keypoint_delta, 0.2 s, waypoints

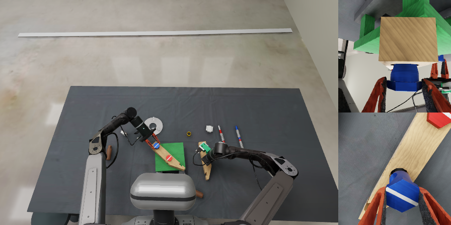R 213 1119 320, -9 99 12, 80 0 60, 32. L -93 1054 388, 60 57 -57, 69 -1 72, 36. Camera 1212, -1 87 50, 100 2 0

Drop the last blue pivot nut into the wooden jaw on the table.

R501504500525499518474499479 L498506500475501476526500528
